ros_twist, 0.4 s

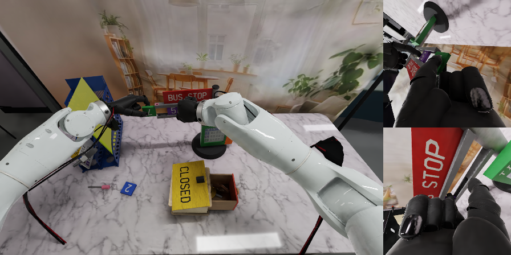R 599 -8 271, 63 -9 -77, -25 -97 -8, 54, tips 4 -103 205, 11 -173 203, -3 -121 122, 12 -123 89, 27 -118 103. L 593 161 262, 3 -90 -44, 100 5 -4, 7, tips -4 132 210, -14 146 195, -22 118 121, -8 119 114, 8 117 107. Camera 90 -12 704, 68 0 -73, 0 -100 0

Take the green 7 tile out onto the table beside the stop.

right_twist: {linear: {x: 0.000, y: 0.000, z: 0.000}, angular: {x: 0.00, y: 0.00, z: 0.00}}
right_gripper: {position: 0.057}
right_thumb: {thumb_x: 0.000, thumb_y: 0.000, thumb_z: 0.000}
right_index: {index_x: 0.000, index_y: 0.000, index_z: 0.000}
right_middle: {middle_x: 0.000, middle_y: 0.000, middle_z: 0.000}
right_ring: {ring_x: 0.000, ring_y: 0.000, ring_z: 0.000}
right_little: {little_x: 0.000, little_y: 0.000, little_z: 0.000}
left_twist: {linear: {x: 0.000, y: 0.015, z: 0.000}, angular: {x: 0.00, y: 0.00, z: 0.00}}
left_gripper: {position: 0.000}
left_thumb: {thumb_x: 0.000, thumb_y: 0.000, thumb_z: 0.000}
left_index: {index_x: 0.000, index_y: 0.000, index_z: 0.000}
left_middle: {middle_x: 0.000, middle_y: 0.000, middle_z: 0.000}
left_ring: {ring_x: 0.000, ring_y: 0.000, ring_z: 0.000}
left_little: {little_x: 0.000, little_y: 0.000, little_z: 0.000}
